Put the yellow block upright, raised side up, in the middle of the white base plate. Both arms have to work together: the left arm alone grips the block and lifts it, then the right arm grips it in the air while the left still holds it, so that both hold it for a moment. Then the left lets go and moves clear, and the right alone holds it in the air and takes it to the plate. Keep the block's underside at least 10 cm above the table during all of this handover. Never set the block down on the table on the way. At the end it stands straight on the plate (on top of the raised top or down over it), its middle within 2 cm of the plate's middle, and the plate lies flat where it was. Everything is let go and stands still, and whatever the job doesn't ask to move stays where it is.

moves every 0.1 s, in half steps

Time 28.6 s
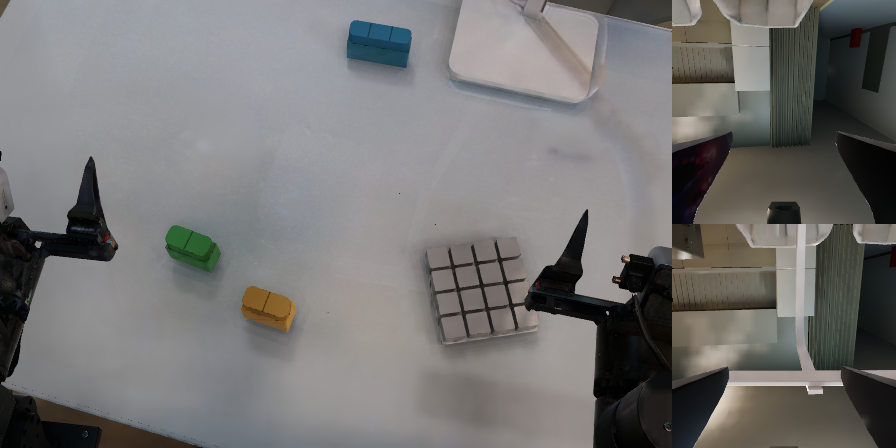C567 R564650312522507597402499522084 L434652328511512599401499512085

L504504501495502495500
L508508503491502491500
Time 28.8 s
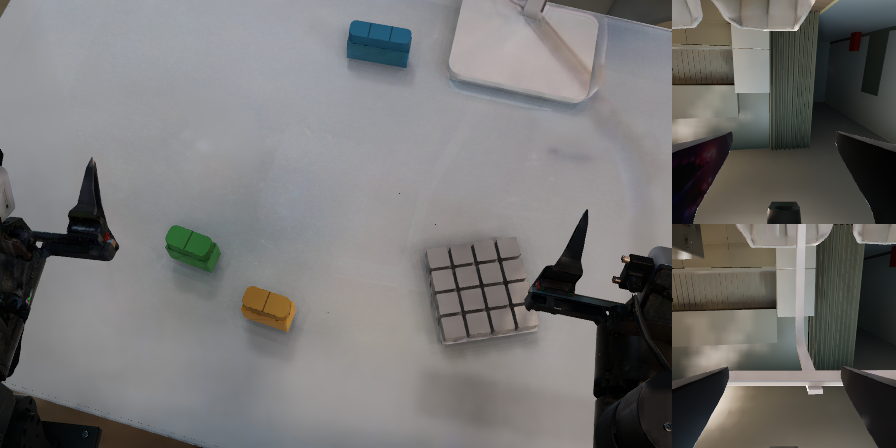C567 R564650312522507597402499522084 L434653329511513598401500512085

L519512503481504480500
L525516505472506472500
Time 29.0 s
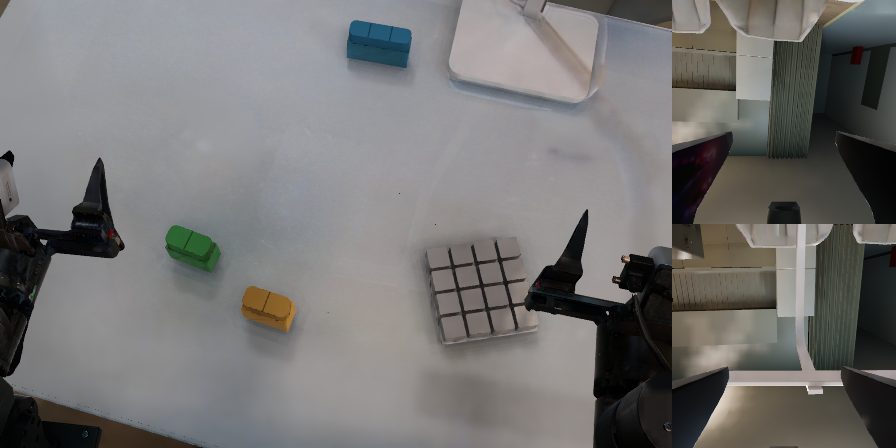C567 R564650312522507597402499522084 L436654329513518597401505513085

L531528506460504461500
L539536507452504456500
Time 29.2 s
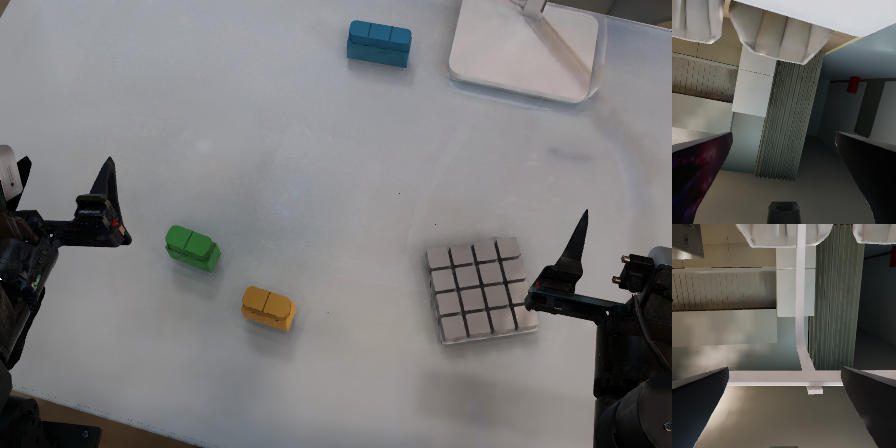C567 R564650312522507597402499522084 L439657330518532593403522511085

L543544504447500455500
L543548502445496455500
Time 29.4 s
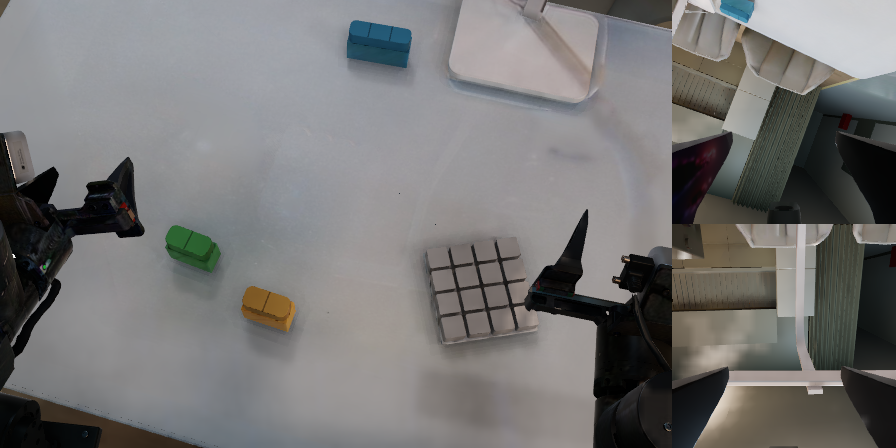C567 R564650312522507597402499522084 L443662330523546586407536505085

L542556498444492457500
L544558496442488460500
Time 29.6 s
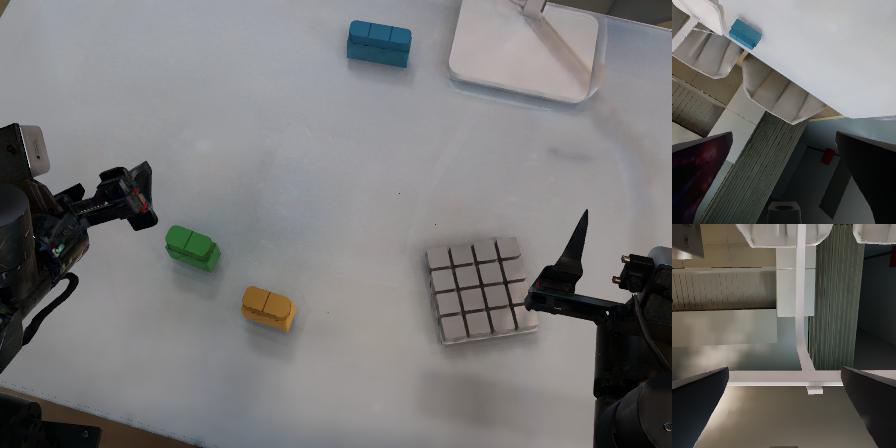C567 R564650312522507597402499522084 L447667330527558577412548494085

L541564490441484466500
L541568488441480470500
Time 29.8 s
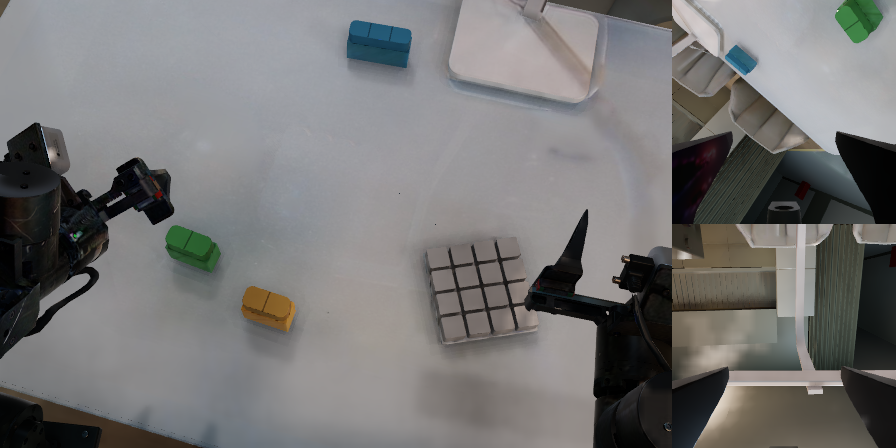C567 R564650312522507597402499522084 L451674329529570565418554479085

L538574483442474474500
L538578481440472478500
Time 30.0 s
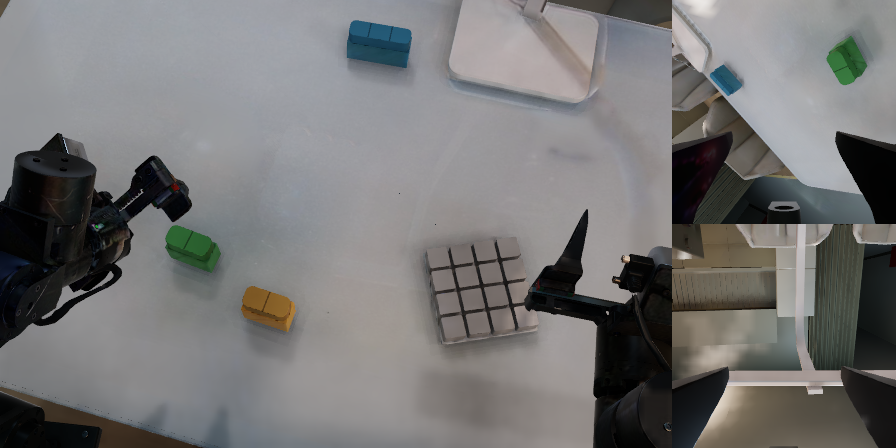C567 R564650312522507597402499522084 L454681328530580552424554462085

L540580482441468484500
L544582484442466490500
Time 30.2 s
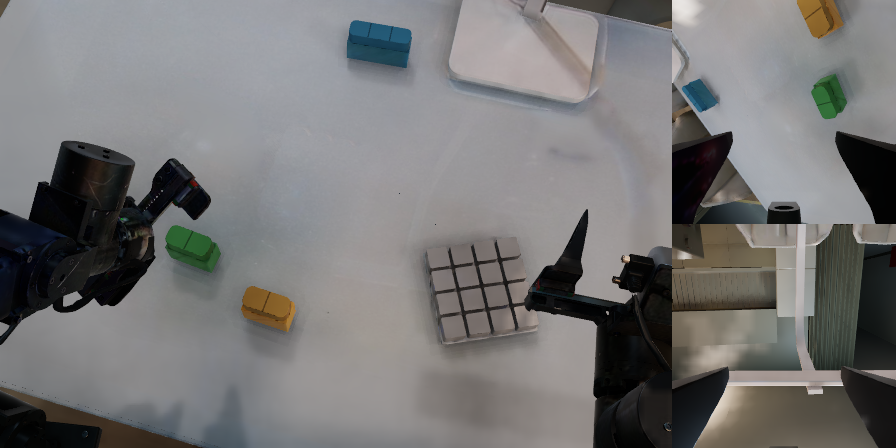C567 R564650312522507597402499522084 L459689326529587539431547445085

L546586484445464495500
L544590484447462499500
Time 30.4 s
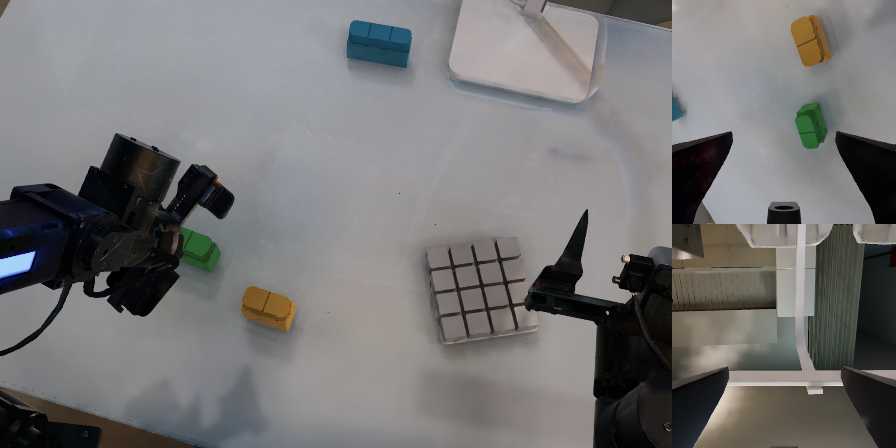C567 R564650312522507597402499522084 L463698325526593525438536430085

L542592480450460505500
L543594478451458509500
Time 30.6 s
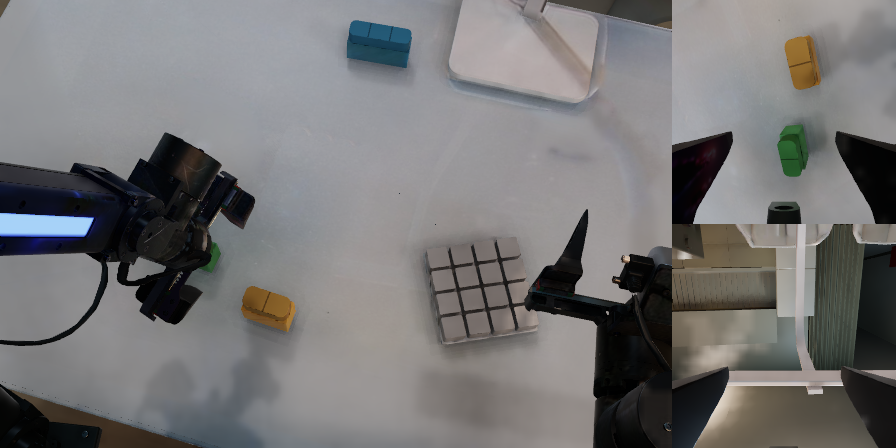C567 R564650312522507597402499522084 L468707325523596513447524419085

L535586477457462512500
L525576474464466515500
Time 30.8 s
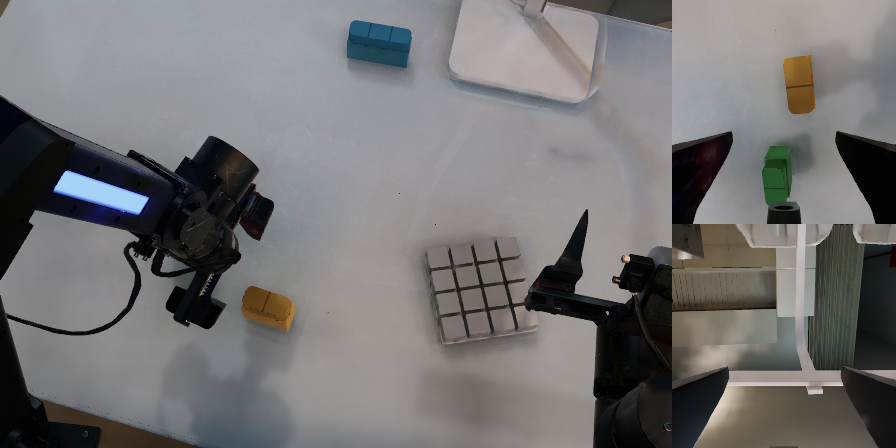C567 R564650312522507597402499522084 L472715324519598504456512411085

L513556476474476514500
L505540477479484511500
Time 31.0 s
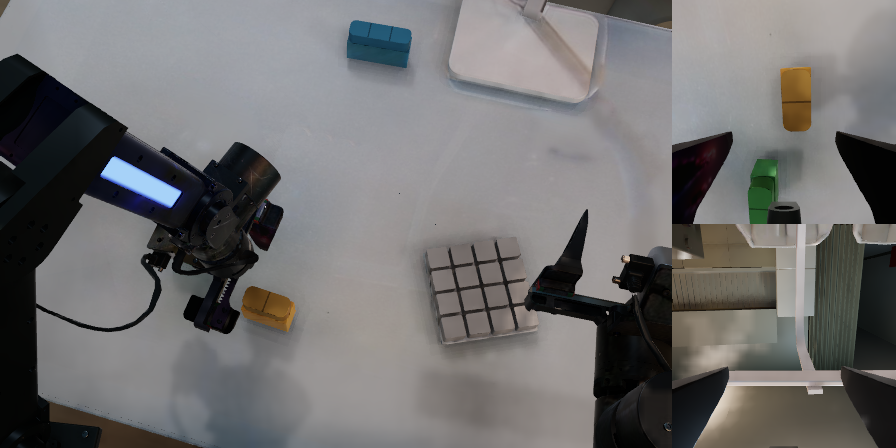C567 R564650312522507597402499522084 L474719323515599498462504408085

L498520482487492508500
L494510485493496505500
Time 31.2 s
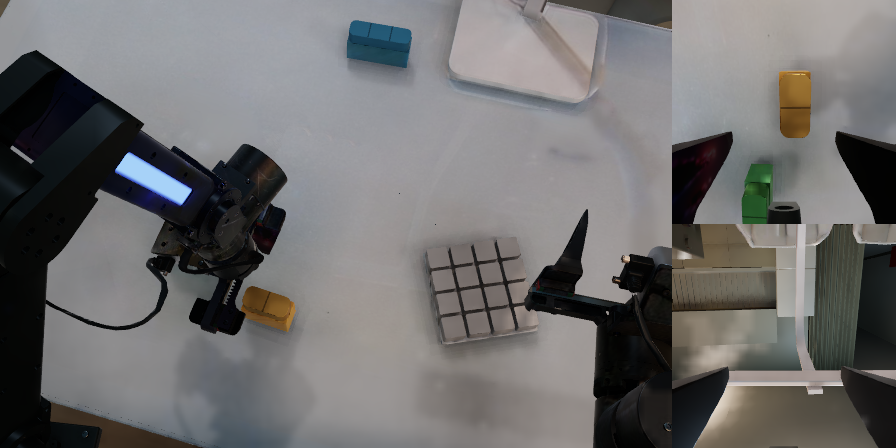C567 R564650312522507597402499522084 L475720323515599496464502407085

L492506487495498505500
L490506489495500505500
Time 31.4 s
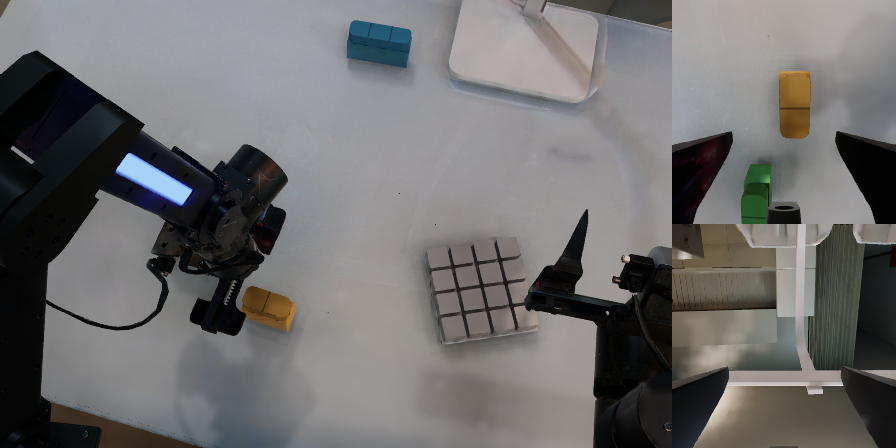C567 R564650312522507597402499522084 L475720322515599496464502407085

L490506489495500505500
L490506487495500505500
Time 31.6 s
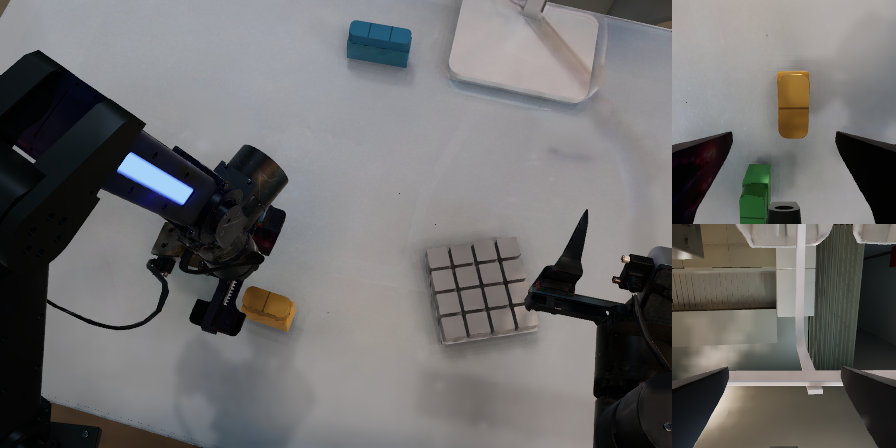C567 R564650312522507597402499522084 L475721322514599495464501407085

L493504491
L495502495
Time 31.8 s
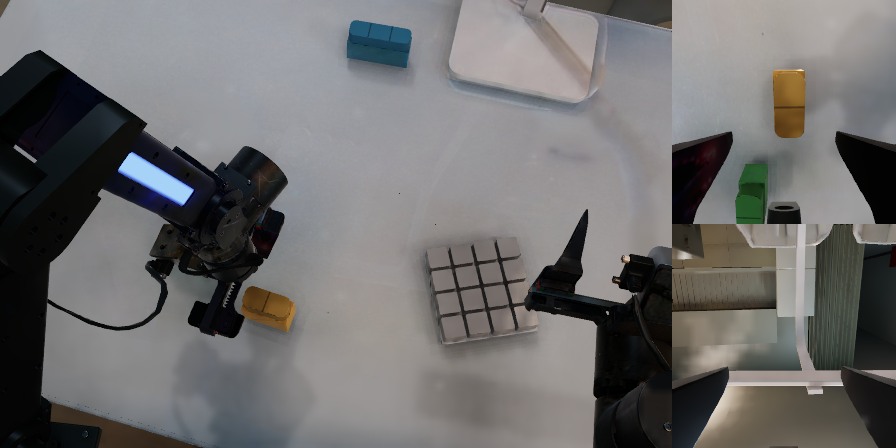C567 R564650312522507597402499522084 L474721321513599495464500407085

L497502496
hold
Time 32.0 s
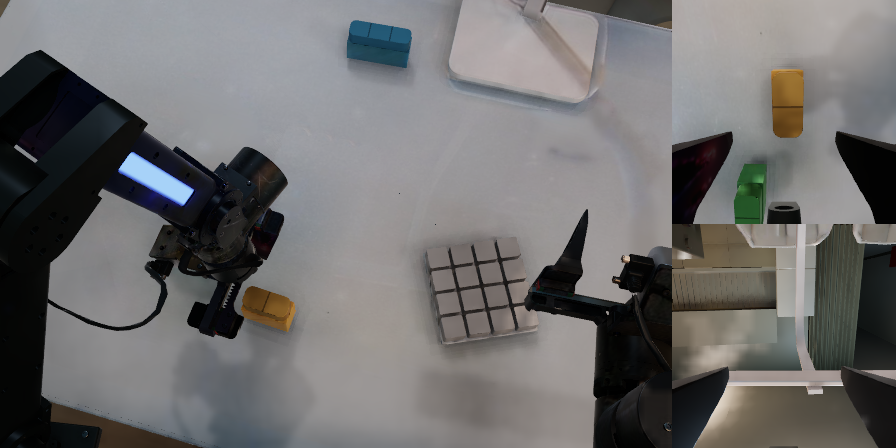C567 R564650312522507597402499522084 L474721321513599494464499407085

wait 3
L500508500
L500518500
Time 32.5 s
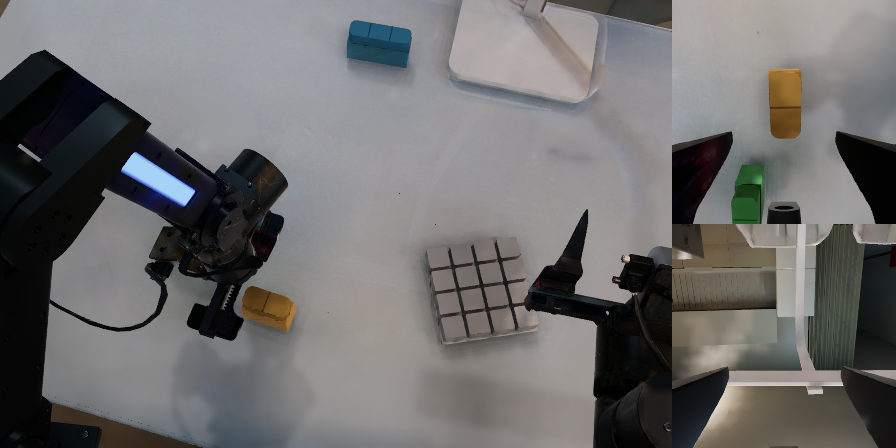C567 R564650312522507597402499522084 L474722321512599493464498407085

L502536500502500500492
L504548501502500500492
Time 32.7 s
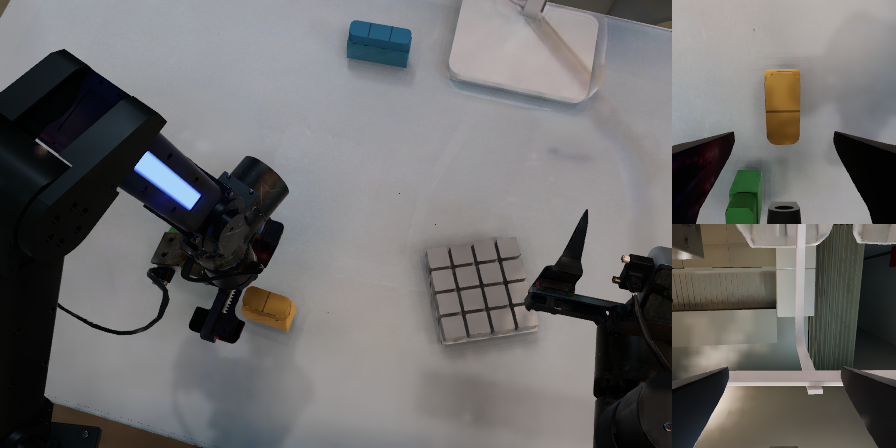C567 R564650312522507597402499522084 L474726320512599493464498407079

L506548503502500500484
L507540507504500497488
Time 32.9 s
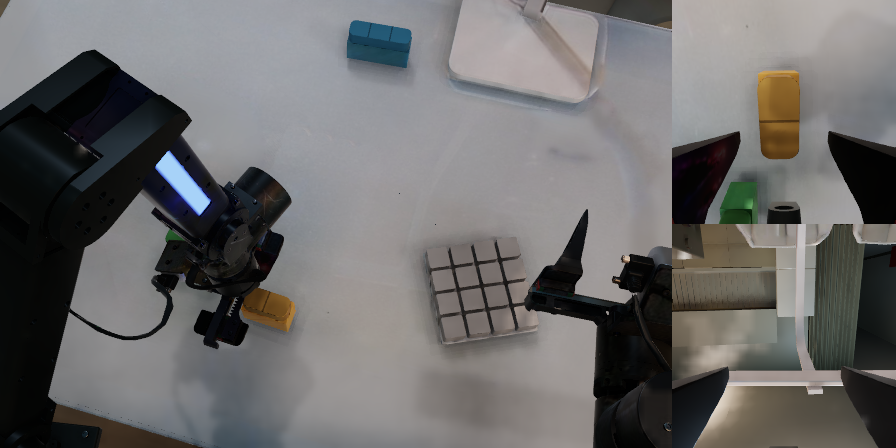C567 R564650312522507597402499522084 L474731320511599493464497407069

L507528507504500497484
L507518507504500497489
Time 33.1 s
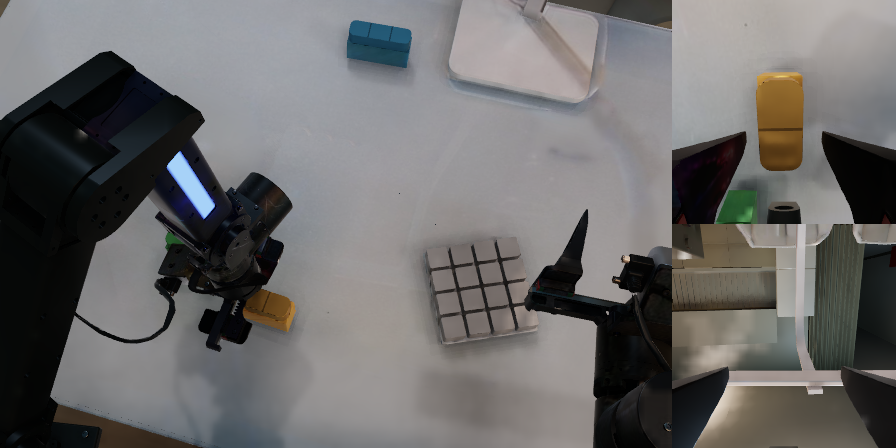C567 R564650312522507597402499522084 L474734320512599493464498407059

L505508505502500498460
L503502504502500500460
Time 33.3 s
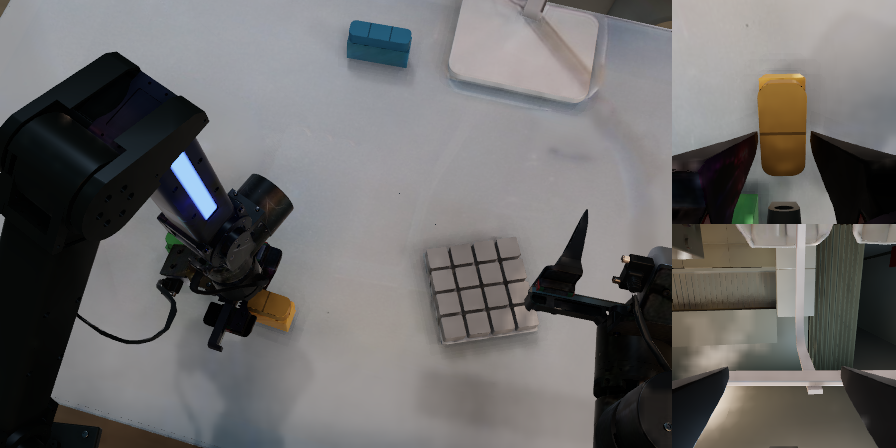C567 R564650312522507597402499522084 L474734320512599494464498407042

L503500504502500500460
L502500502500500500471
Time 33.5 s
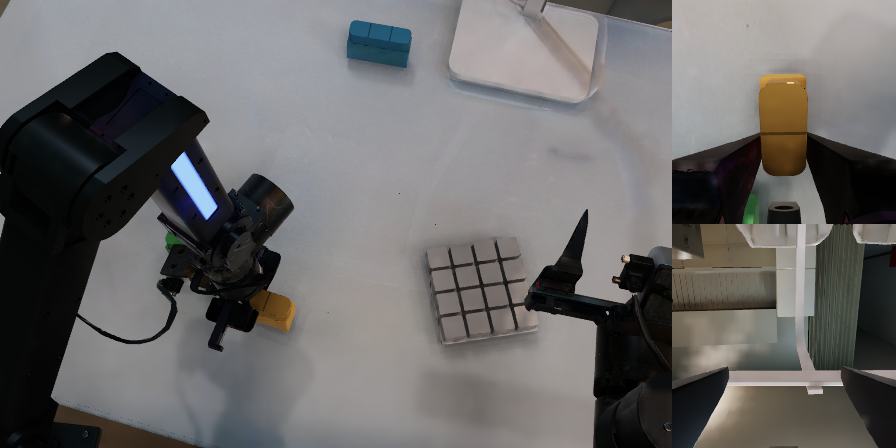C567 R564650312522507597402499522084 L474734320512599494464499407030

L500500502500500500471
L500500502500500500471
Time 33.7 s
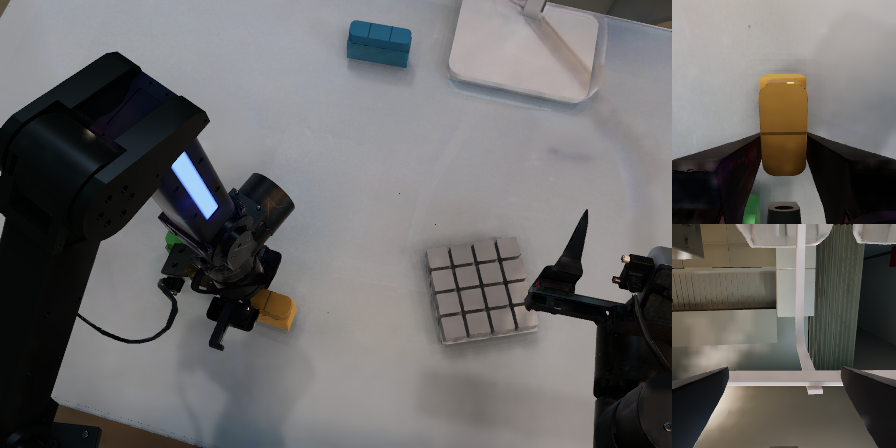C567 R564650312522507597402499522084 L475734320512599494464499407030

R493502505495496497500 L500486502
R485502510491490495500 L500470502
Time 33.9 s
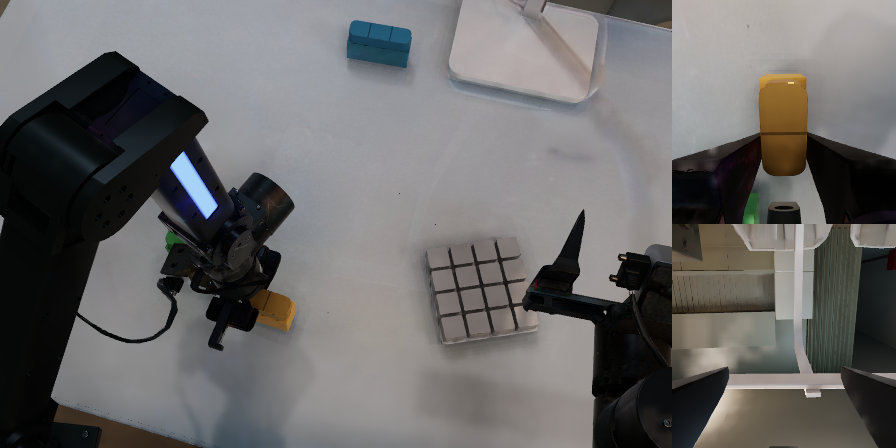C567 R563651312520510597402500520084 L474733320512599494464498407030

R470504520484478488500 L509436509
R457508528477468483500 L514410514
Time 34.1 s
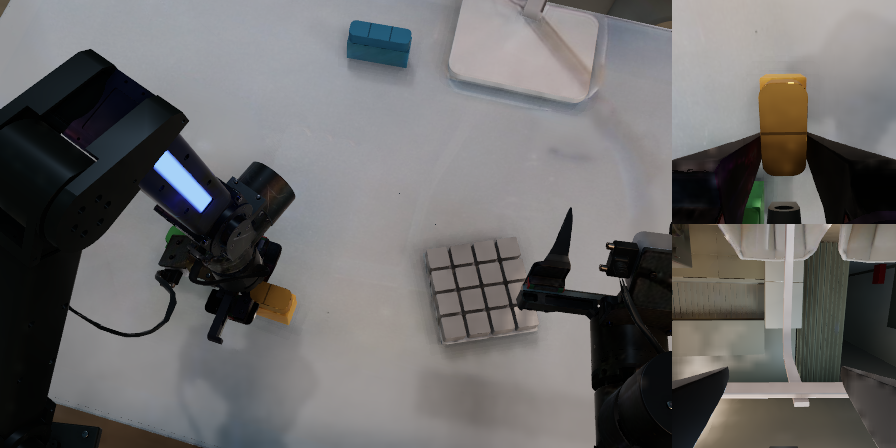C567 R560652314513516598401504513084 L476726322512599494464499407030

R445520538473456478500 L532388530
R435530543470446476500 L544378540498502500490
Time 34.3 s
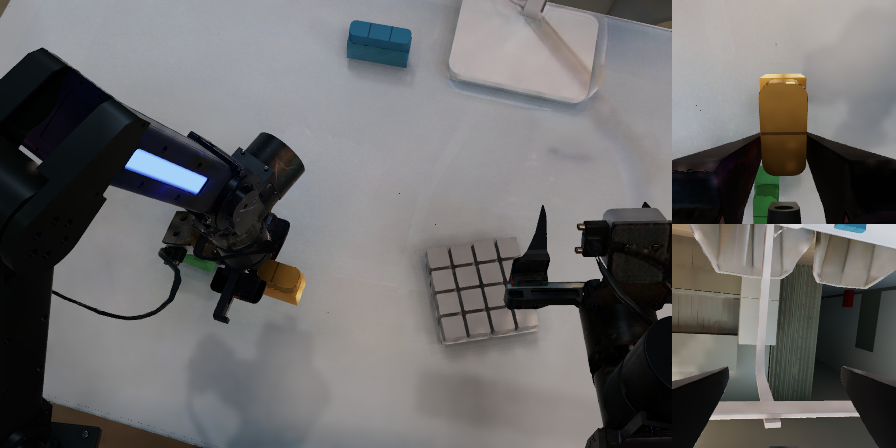C567 R555655318500527596401511497084 L480715326513599495464500407030

R429542544473438478500 L560386556498504500490
R431550542475436481500 L567400563496506503490
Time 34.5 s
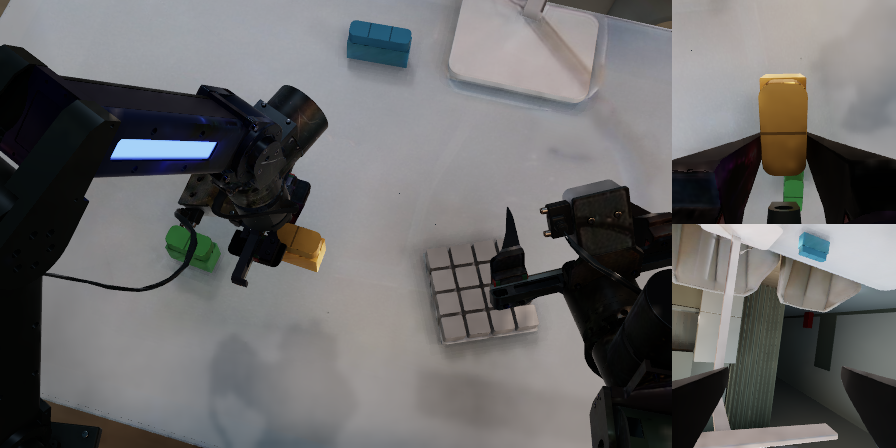C567 R548661321483538591404515476084 L487704333514599496463501407030

R430560538480436485500 L567430561496504503490
R430566536482434488500 L562456556495504505490
